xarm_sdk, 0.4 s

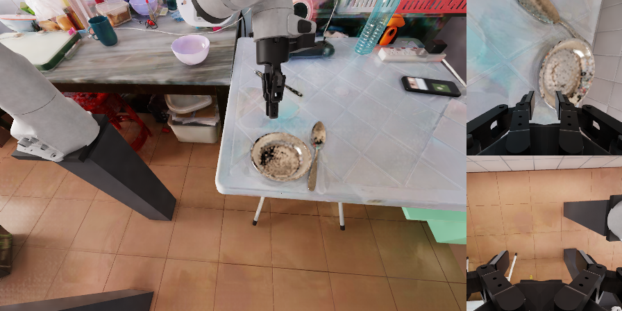R 321 -252 299, -5 1 -100, -100 4 5, 85. L 583 294 97, 9 -55 -83, 14 -82 56, 28. Camera 521 -70 441, -7 54 -84, 100 7 -3
right.set_servo_cartesian([321.4, -252.1, 298.6, 177.1, 0.7, -92.4])
right.set_gripper_position(850)
left.set_servo_cartesian([583.3, 294.4, 96.9, 145.9, 0.6, 9.6])
left.set_gripper_position(278)

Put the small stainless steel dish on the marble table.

left.set_servo_cartesian([591.9, 295.3, 85.5, 146.2, 0.1, 10.1])
